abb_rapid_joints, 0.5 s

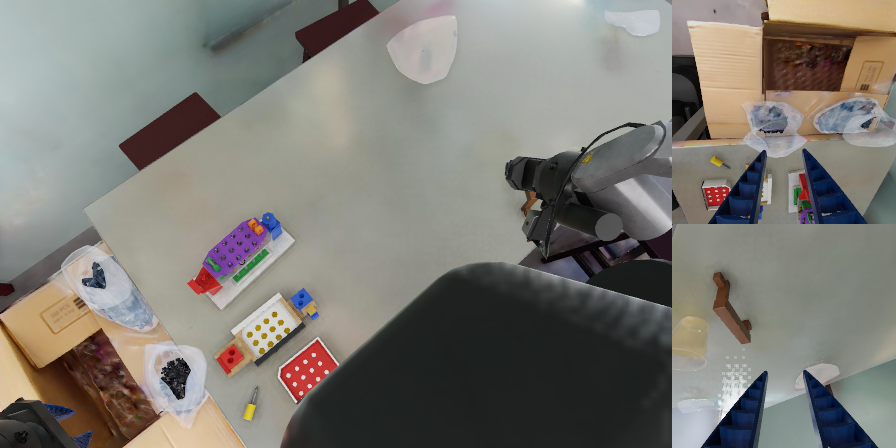R joints -40 -119 98 -133 6 37 -124, 223 -515 160, 45 -31 -84, 69 72 11, 35. L joints -47 88 -51 -117 82 65 -48, 350 311 190, 15 -5 -99, 99 9 14, 35. Camera 142 -1 886, 28 -23 -93, -64 -76 0
T_ROB_R: MoveAbsJ [-40.4,-119.1,98.3,-132.8,6.0,37.1,-123.6], vmax, fine, tool0;
T_ROB_R: g_MoveTo 34.9;
T_ROB_L: MoveAbsJ [-46.5,88.4,-50.9,-116.6,82.0,65.5,-47.8], vmax, fine, tool0;
T_ROB_L: g_MoveTo 34.8;

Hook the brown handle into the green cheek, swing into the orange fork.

T_ROB_R: MoveAbsJ [-36.1,-106.4,112.0,-116.7,36.8,45.8,-103.1], vmax, fine, tool0;
T_ROB_R: g_MoveTo 33.8;
T_ROB_L: g_MoveTo 34.3;
